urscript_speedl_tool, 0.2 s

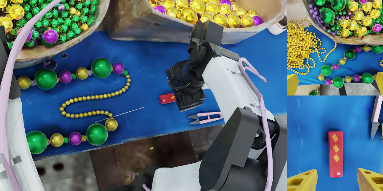R 433 807 332, 25 96 8, 34 -1 -94, 48. L -61 559 239, -12 89 43, 96 -1 29, 94. Camera 865, 36 87 33, 92 -39 0

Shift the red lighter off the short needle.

speedl(in_tool([-0.023, -0.008, 0.001, 0.00, 0.01, -0.01]), a=5) # right
rq_move(125) # right
speedl(in_tool([0.000, 0.000, 0.000, 0.00, 0.00, 0.00]), a=5) # left
rq_move(0) # left
